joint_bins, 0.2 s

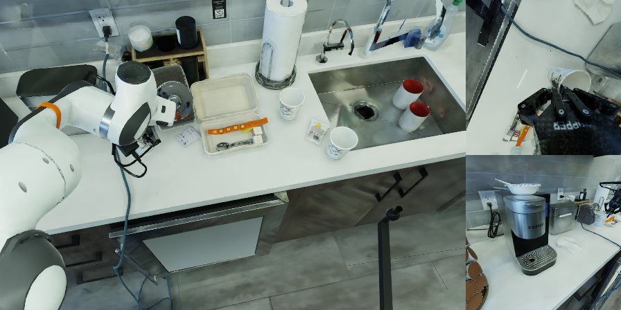R joints 2 16 -22 -108 22 129 26, 635 -165 148, 19 14 -97, 83 51 24, 9. Camera 40 -329 962, 51 -9 -85, -18 -98 0

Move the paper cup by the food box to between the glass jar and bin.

133 151 129 157 126 124 162 24
